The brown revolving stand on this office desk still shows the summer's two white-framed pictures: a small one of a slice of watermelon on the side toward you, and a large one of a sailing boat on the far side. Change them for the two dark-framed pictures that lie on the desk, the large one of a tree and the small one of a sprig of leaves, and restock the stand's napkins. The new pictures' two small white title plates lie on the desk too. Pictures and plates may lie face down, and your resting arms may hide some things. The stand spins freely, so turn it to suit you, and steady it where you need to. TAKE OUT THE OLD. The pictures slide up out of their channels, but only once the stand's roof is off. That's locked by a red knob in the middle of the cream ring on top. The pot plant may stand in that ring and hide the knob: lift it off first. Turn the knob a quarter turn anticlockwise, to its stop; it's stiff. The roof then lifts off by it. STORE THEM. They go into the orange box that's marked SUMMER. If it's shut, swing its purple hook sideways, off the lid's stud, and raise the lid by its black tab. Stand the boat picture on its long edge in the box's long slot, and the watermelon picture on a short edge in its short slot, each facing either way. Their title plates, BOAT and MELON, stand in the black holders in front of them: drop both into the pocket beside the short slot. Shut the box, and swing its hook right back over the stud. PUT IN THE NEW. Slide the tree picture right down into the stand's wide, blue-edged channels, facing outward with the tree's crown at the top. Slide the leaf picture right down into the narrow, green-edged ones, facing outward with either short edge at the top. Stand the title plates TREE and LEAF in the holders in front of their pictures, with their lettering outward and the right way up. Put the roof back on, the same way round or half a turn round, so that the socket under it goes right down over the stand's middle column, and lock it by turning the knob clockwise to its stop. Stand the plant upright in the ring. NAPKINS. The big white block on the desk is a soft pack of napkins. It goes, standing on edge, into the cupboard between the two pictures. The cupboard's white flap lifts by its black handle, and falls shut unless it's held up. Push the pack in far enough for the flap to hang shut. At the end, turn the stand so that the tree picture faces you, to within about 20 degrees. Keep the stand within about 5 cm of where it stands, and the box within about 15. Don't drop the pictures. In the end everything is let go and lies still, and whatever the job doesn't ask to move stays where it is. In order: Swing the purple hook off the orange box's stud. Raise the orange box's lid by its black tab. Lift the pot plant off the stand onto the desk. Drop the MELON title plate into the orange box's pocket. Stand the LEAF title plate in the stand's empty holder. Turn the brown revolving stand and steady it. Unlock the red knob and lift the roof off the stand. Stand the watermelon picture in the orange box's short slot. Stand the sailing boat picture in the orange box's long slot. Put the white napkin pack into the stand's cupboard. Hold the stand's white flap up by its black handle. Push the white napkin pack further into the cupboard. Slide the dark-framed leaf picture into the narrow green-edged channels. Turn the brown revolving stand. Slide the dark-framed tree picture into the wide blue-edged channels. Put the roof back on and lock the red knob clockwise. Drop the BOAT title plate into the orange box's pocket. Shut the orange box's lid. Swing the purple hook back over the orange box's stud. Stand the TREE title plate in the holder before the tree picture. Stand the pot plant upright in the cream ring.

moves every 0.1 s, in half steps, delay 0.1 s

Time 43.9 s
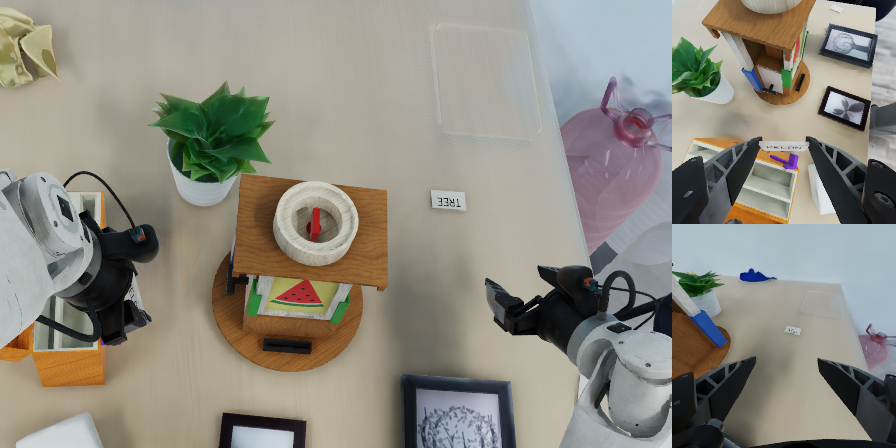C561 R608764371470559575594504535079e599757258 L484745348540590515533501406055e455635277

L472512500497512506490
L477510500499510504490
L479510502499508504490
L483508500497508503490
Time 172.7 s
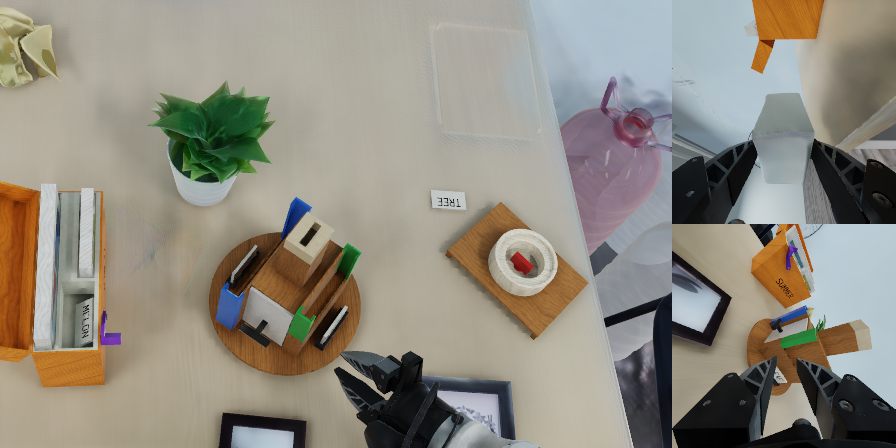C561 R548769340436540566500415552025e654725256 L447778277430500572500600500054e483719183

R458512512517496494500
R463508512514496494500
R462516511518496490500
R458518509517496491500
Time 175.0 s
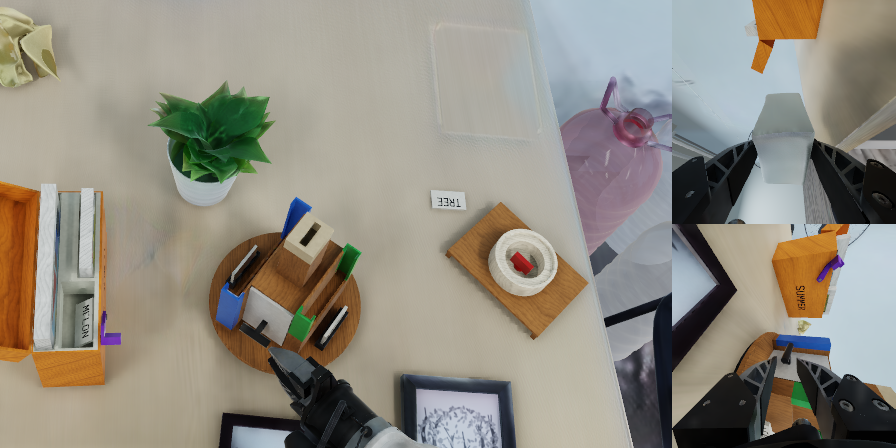C561 R528779346436530571480405522025e636743263 L447778277430500572500600500054e483719183

R483502514
R486502512
R489502509
R492502509
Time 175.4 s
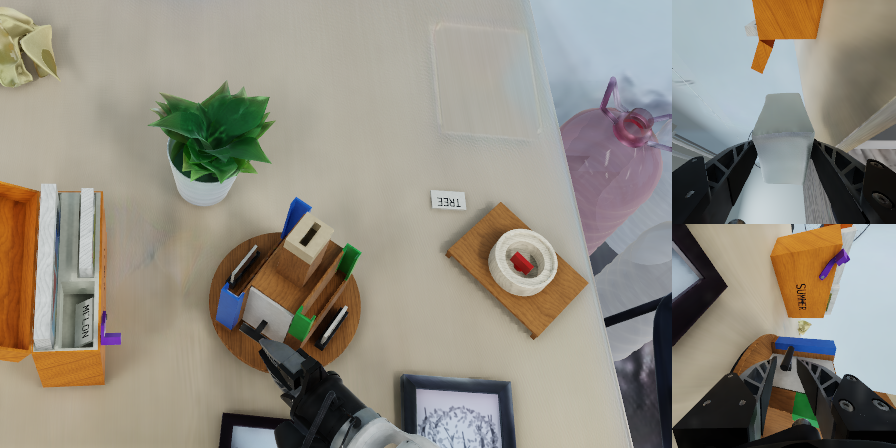C561 R526780349436530571480405522025e633745264 L447778277430500572500600500054e483719183

R492502509
R492502509
R490502507
R493502504
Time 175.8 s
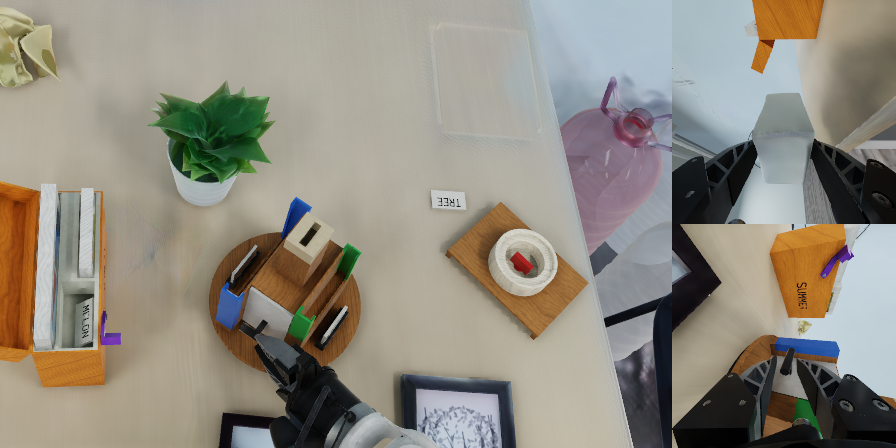C561 R524781350436530571480405522025e632746265 L447778277430500572500600500054e483719183

hold
hold
hold
hold
R500498500501498501475
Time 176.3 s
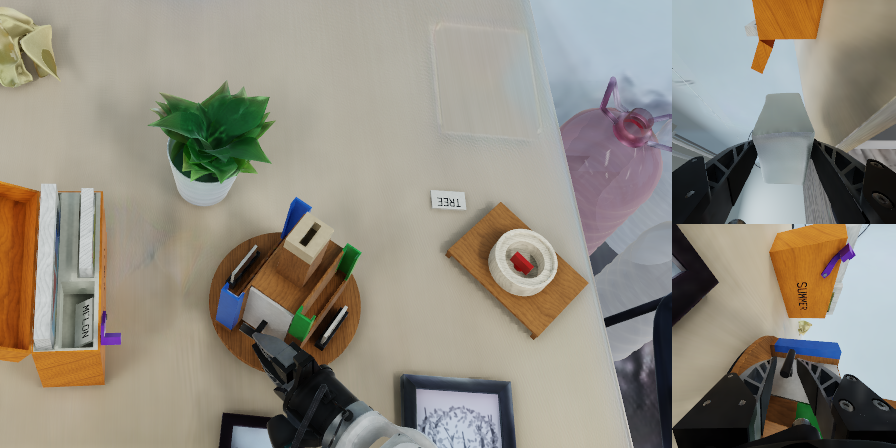C561 R524781351436530571480405522025e631746266 L447778277430500572500600500054e483719183

R500500500501498501475
R503498503500500500485
R503498503500500500485
R503498503500500500485
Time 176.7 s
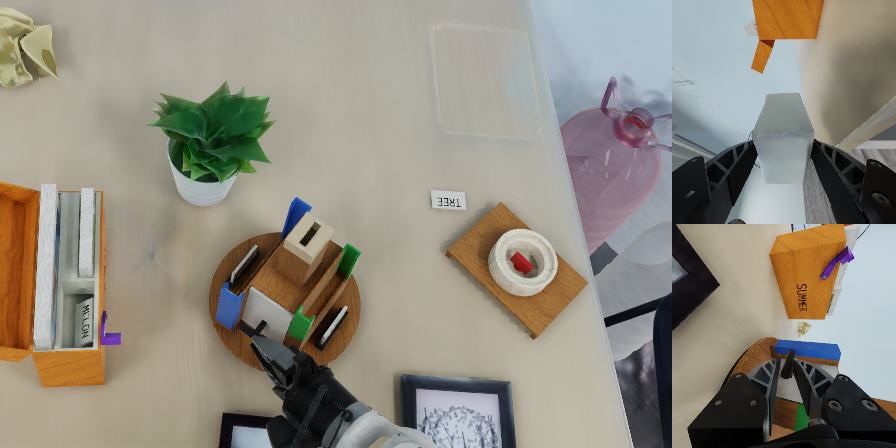C561 R523781350435530570480404522015e631746266 L447778277430500572500600500054e483719183

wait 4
R497494494489502509490
R493490487475502517490
R490488482469500520490
R488486480469498520490
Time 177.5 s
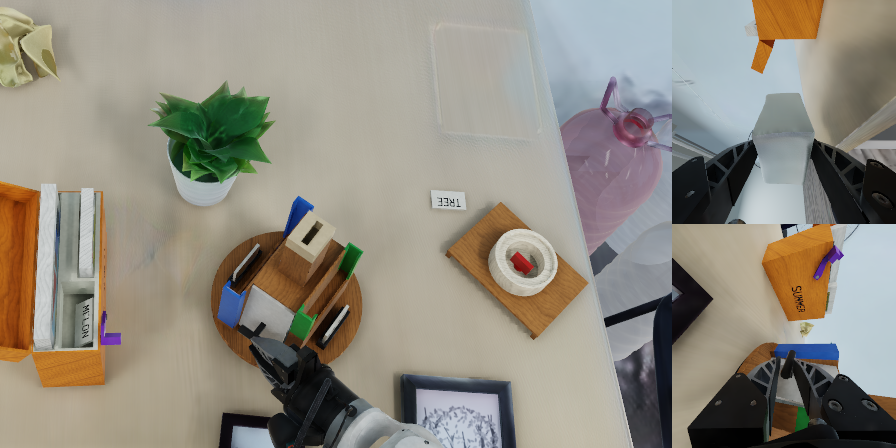C561 R522780349433533567488407534015e631746265 L447778277430500572500600500054e483719183

R488486480469500520490
R487484482468500522490
R488484483468500522490
R488484483469500520490
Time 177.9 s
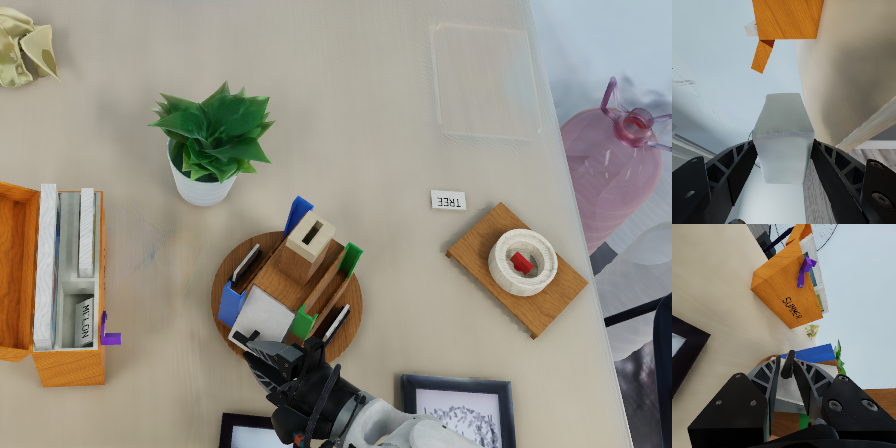C561 R521777346428537559501416555015e632746263 L447778277430500572500600500054e483719183

R490482485469500520490
R490482485468500522490
R490480487468500522490
R490480487468500522490
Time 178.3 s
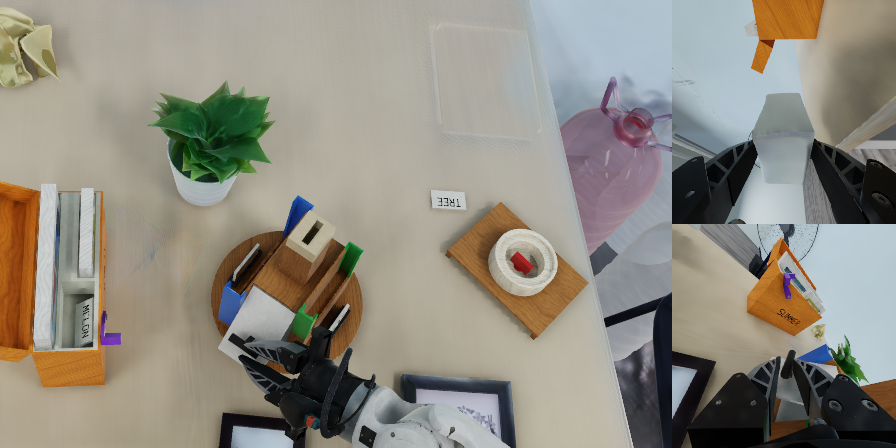C561 R519773343423538551512430570015e631746262 L447778277430500572500600500054e483719183

R491480489468500522490
R491480489468500522490
R493480490468498522490
R494478492469498520490
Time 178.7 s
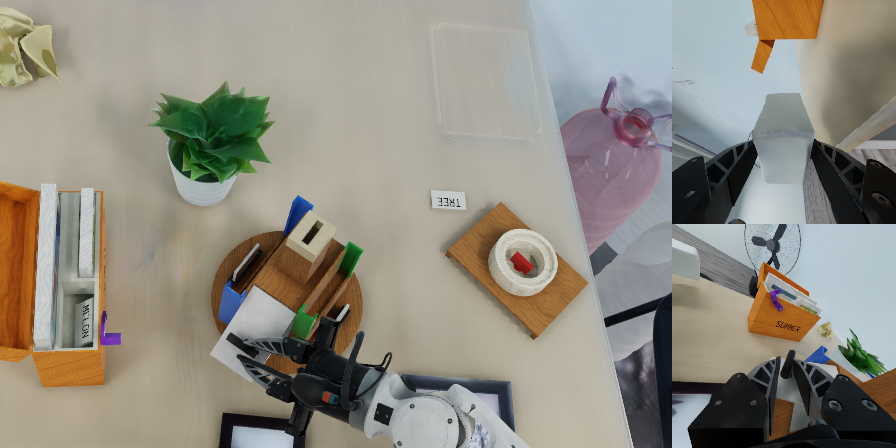C561 R518768342417537541522453586015e629747262 L447778277430500572500600500054e483719183

R493478493469500520490
R493478496468500522490
R493478496468500522490
R494478497468500522490
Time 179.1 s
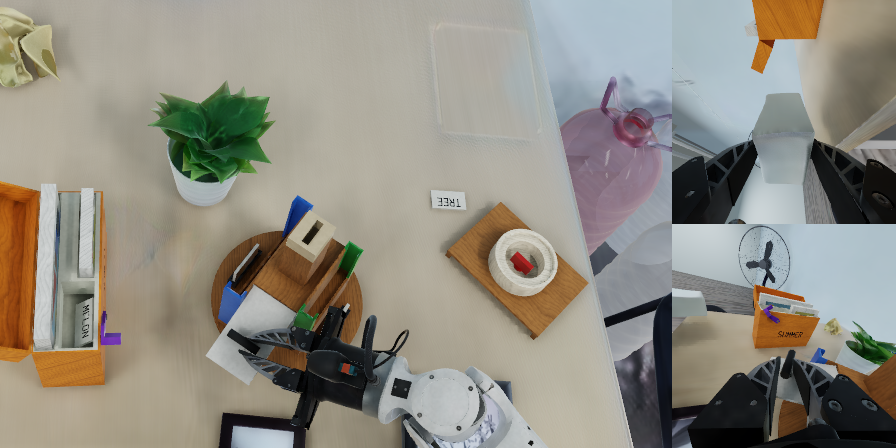C561 R518764341412533534526475593015e628748262 L447778277430500572500600500054e483719183

R496478499468498522490
R496480499468498522490
R497480500468498522490
R497480503468498522490
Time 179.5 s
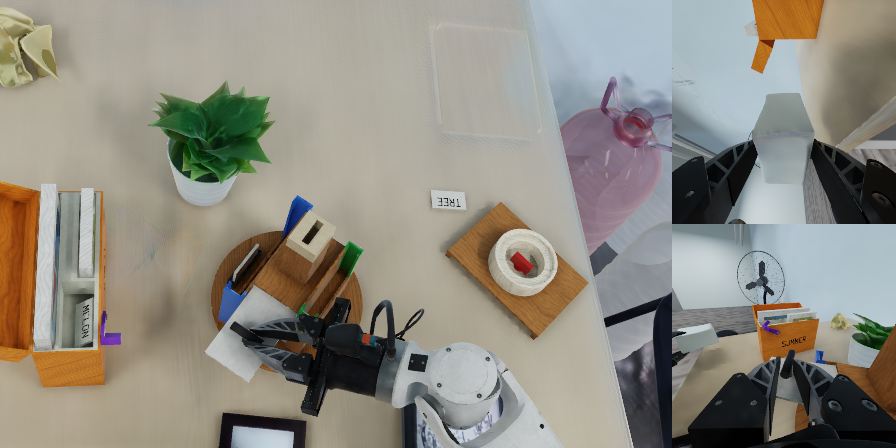C561 R519759342408527527528501596015e625750262 L447778277430500572500600500054e483719183

R497480503466500523490
R499480504466500523490
R499482504468498522490
R500482506468498522490
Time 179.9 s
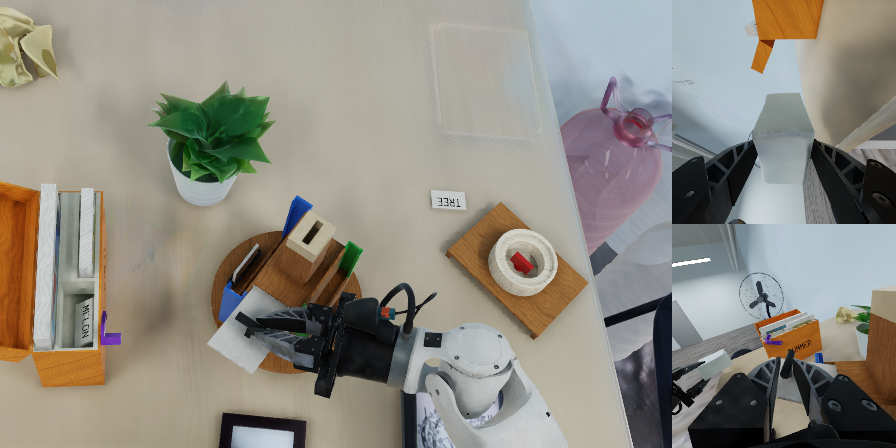C561 R520754344404517522526531592015e621752262 L447778277430500572500600500054e483719183

R499484507468498522490
R500484508466498523490
R500484508466498523490
R500486508468500522490
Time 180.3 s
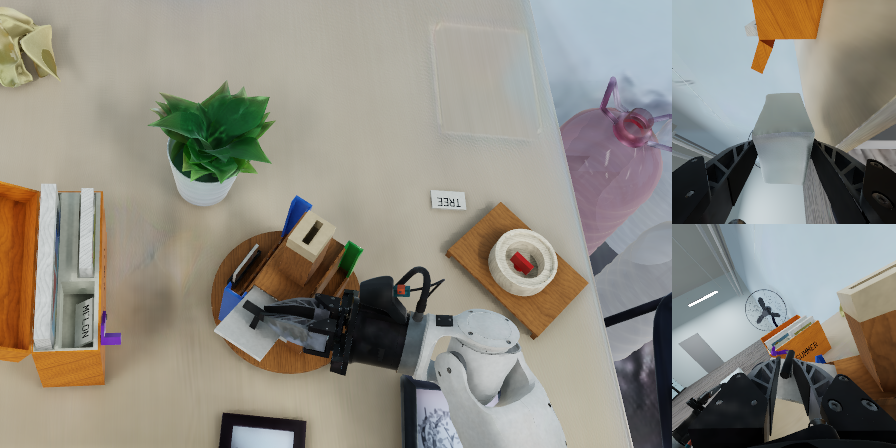C561 R522751346402508519520552583015e617753264 L447778277430500572500600500054e483719183

R496492504480500514490e493502504
R491498497494498506490e501498504
R493500493
R493500493
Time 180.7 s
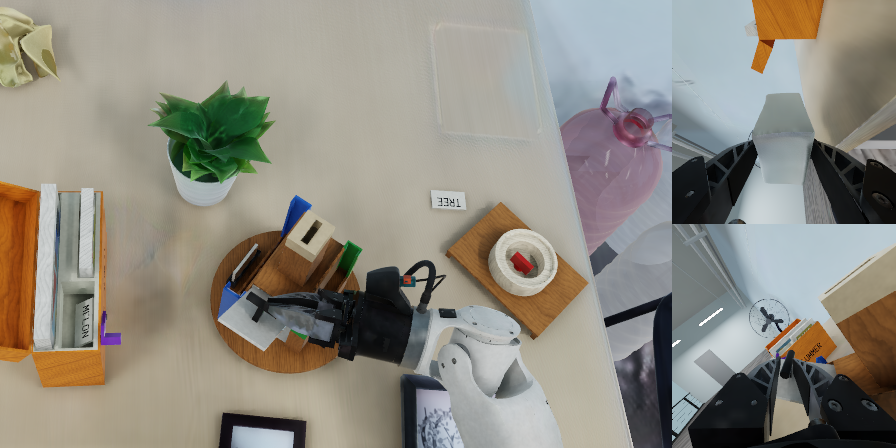C561 R523750349402502519515565575015e615753264 L447778277430500572500600500054e483719183

R493500493
R493500493
R493500493
R493500493
R494500494
R496498496
R496498496
R496500496 L496500499500500497490e496496499
R497500497 L483502495500504494490e479484496
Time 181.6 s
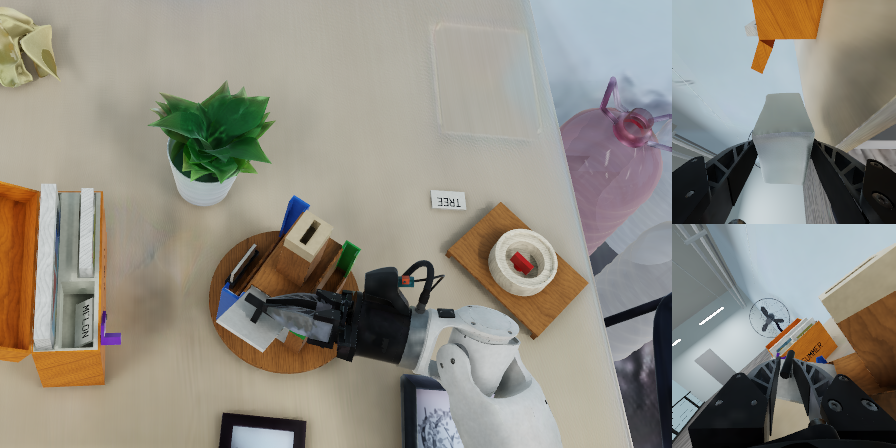C561 R522750348402502518515564575015e615753265 L447778277430500572500600500054e483719183

R497498497 L463502492498510490490e455470495
R497498497 L448502494497516486490e433452497
R497500497 L442496500498522482490e417440503
R497500497 L445492511498528476490e404430513
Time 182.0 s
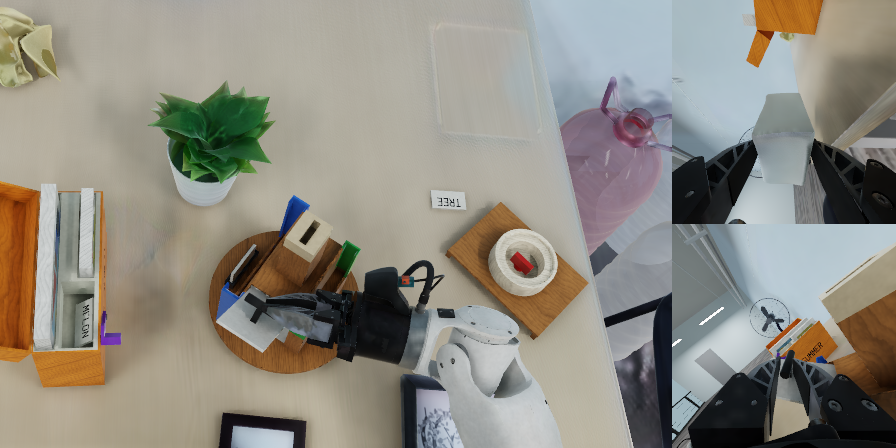C561 R522750348402502518515564575015e615753265 L441779276435506576507600499054e475713182

R497498497 L455490529498532470490e396422527
R497498497 L477488550498536465490e390422547
R497500497 L505486566498540459490e392424565
R497500497 L540488577499544452490e398430582
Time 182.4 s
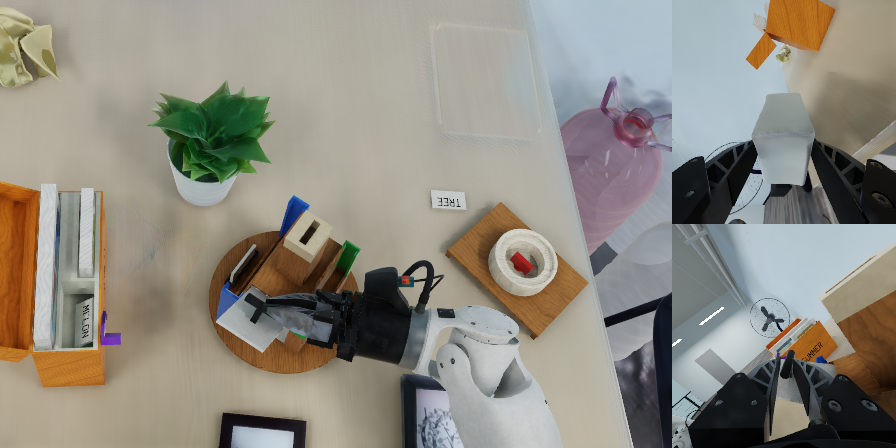C561 R522750348402502518515564575015e615753265 L432778282456519588529596494054e454698188

L574494582498544445490e405444598
L603496580496544441490e418460607
L627494573496542438490e431476612
L641492558496538438490e447490610
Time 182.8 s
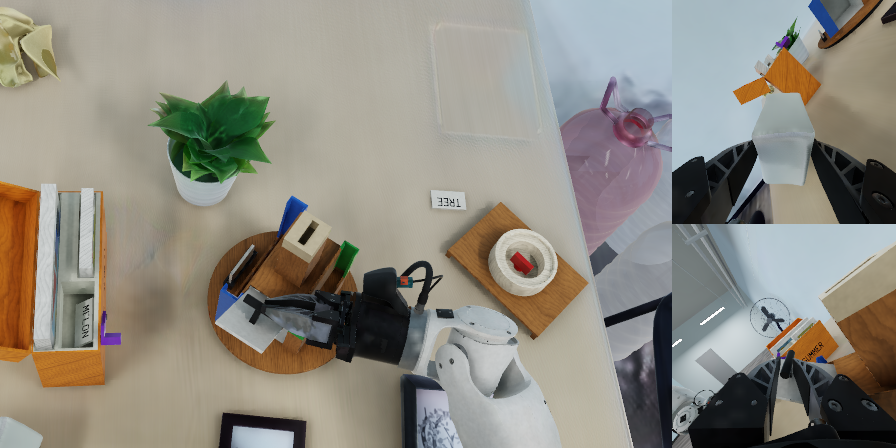C561 R522750348402502518515565575015e615753265 L448776300499530595564573477054e433687210

L644490544495534439490e459504603
L635488530493530444490e472512590
L615484519495524453490e483516572
L586486508495516465490e490514554
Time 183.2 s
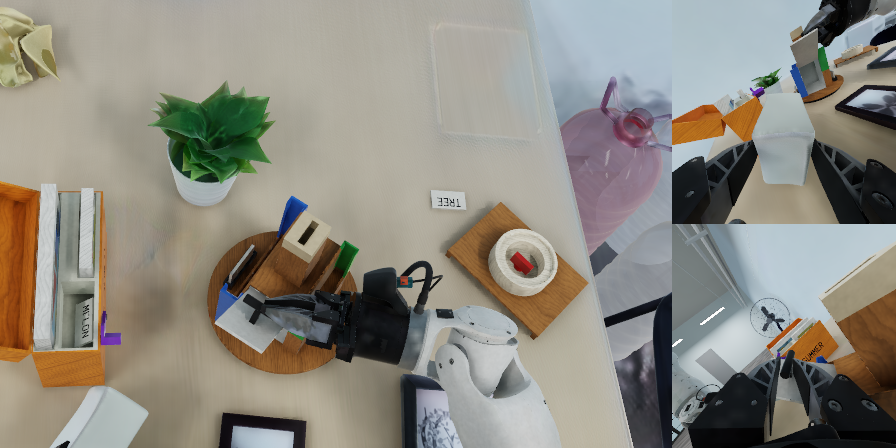C561 R522750348402502518515565575015e615753265 L475774309533526591581541459054e425687229

L552490503497508480490e495510531
L520496500498504493490e497504511
hold
hold
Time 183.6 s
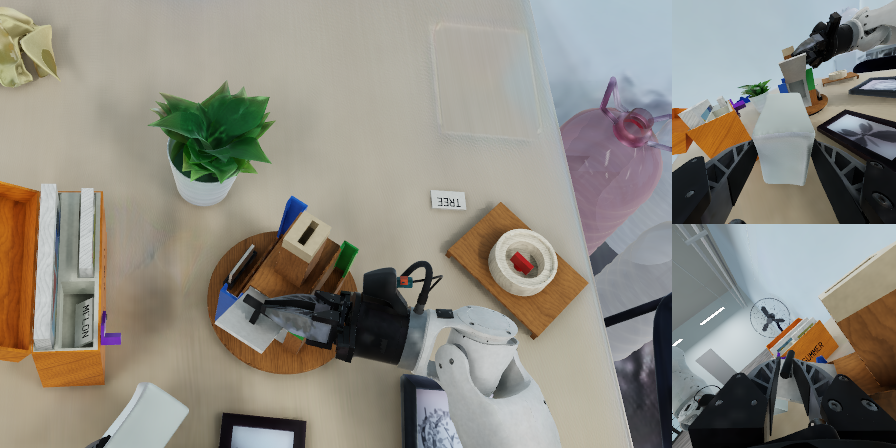C561 R522750348402502518515565575015e615753265 L485772310542523588583531453054e424688235

hold
hold
L501502504e499502507
L507504515499500499490e497506514
L517506531496500499490e498510523
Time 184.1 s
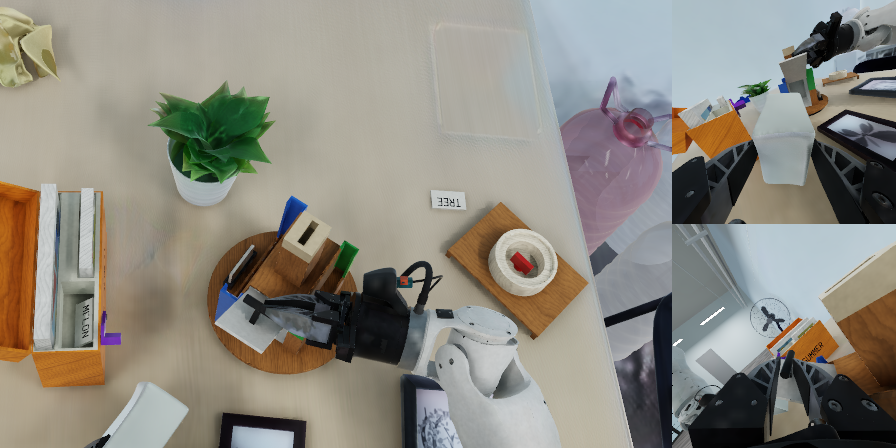C561 R522750348402502518515565575015e615753265 L485773311541523588583530453054e424689236

L529508542493502499490e498514528
L543506550491504494490e499520535
L555504556490504490490e501528537
L563500555490504487490e503534534
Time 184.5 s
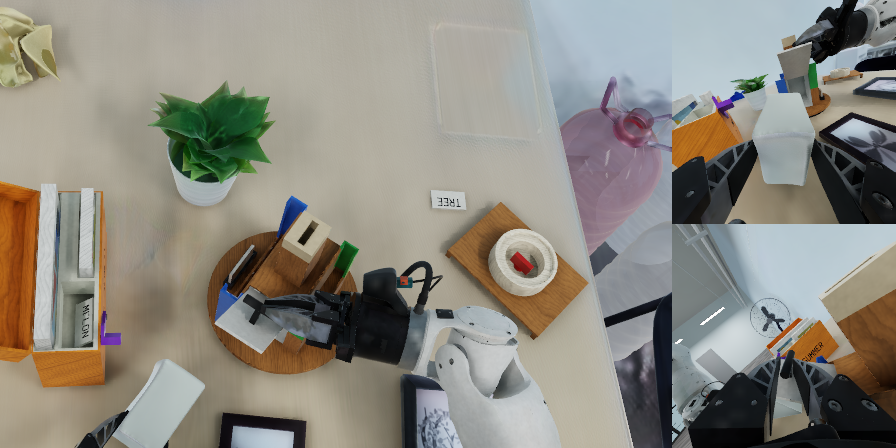C561 R522750348402502518515565575015e615753265 L490775319542528586583525451054e424692242

L570498551488502483490e506540528
L573498543487502482490e507542524
L570494534487502482490e509540520
L560490527488500480490e507534513
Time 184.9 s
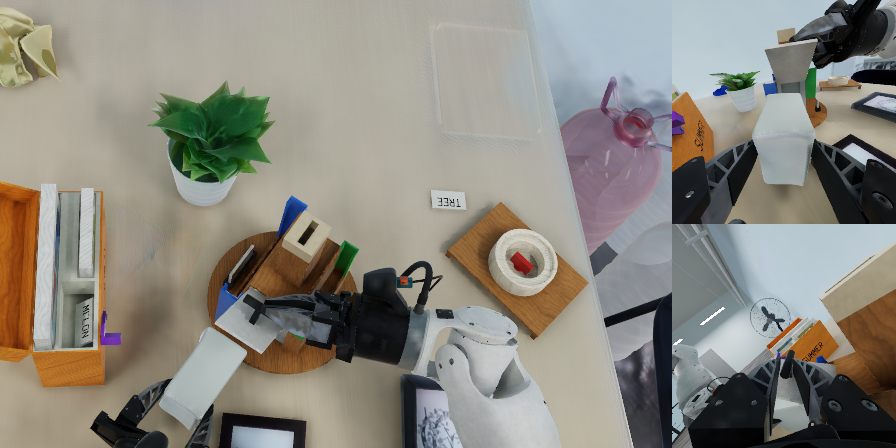C561 R522750348402502518515565575015e615753265 L502775329546530583585513448054e425699248

L546488519491500483490e507528507
L528492511494500492490e506516503
L513496504e501508501
L506498500
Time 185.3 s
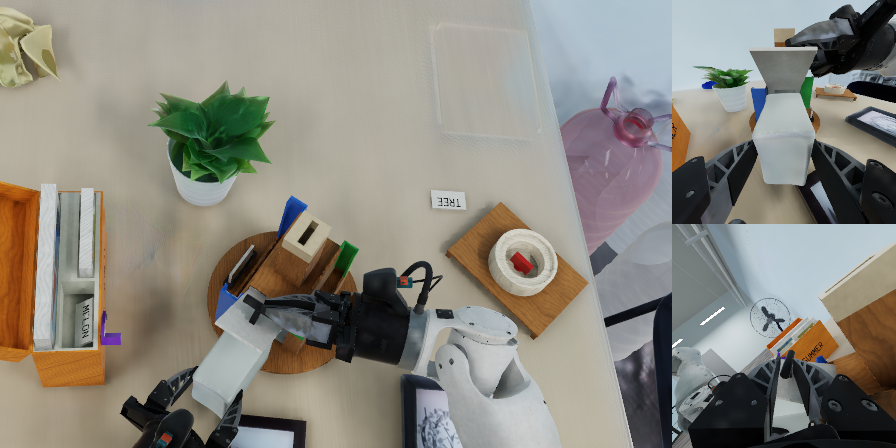C561 R522750348402502518515565575015e615753265 L511774333549531581585501448054e426704250

hold
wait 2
L504504507
L507506513501500499490
L507508515
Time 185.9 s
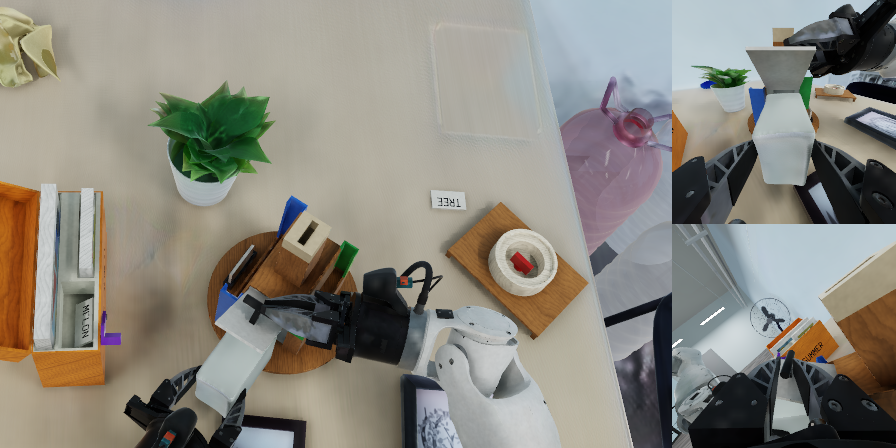C561 R522750348402502518515565575015e615753265 L512774334549531581585500448054e426705250

L509508517503498500490
L507508518
L507508518
L506510517503498500490
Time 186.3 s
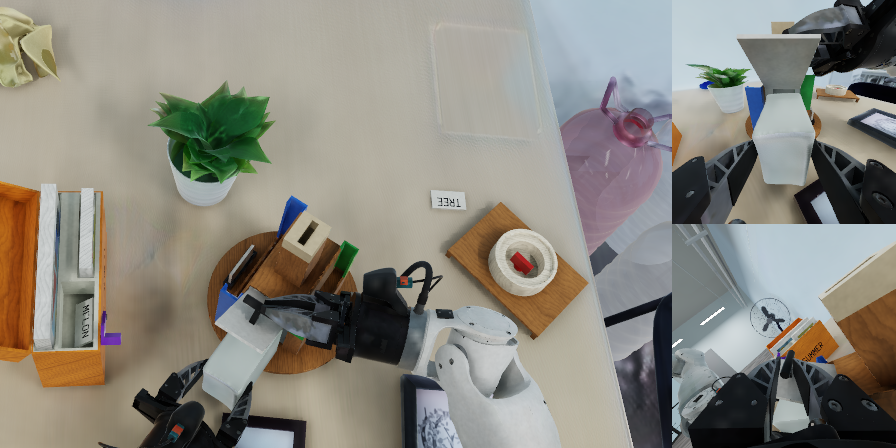C561 R522750348402502518515565575015e615753265 L514775336549530582586500449054e428708252

L504506513
L506504511
L507500515
L509500520
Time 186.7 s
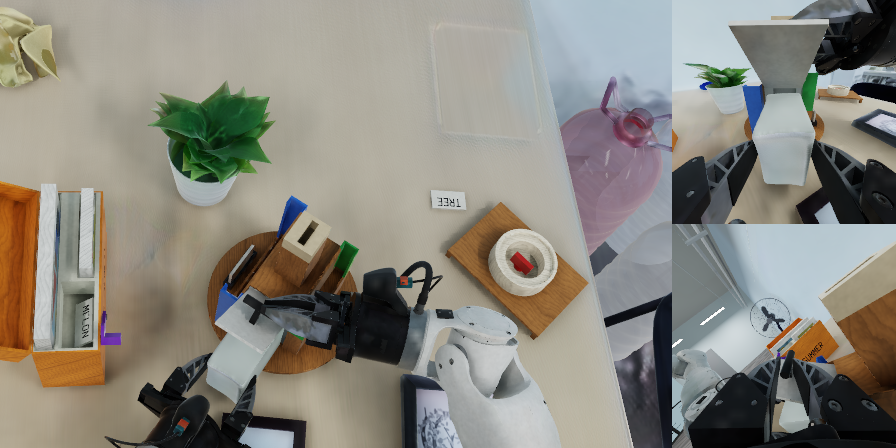C561 R522750348402502518515565575015e615753265 L515777339548529583586501449054e429711255

L507500518
L507500518
L507502518
L507502518
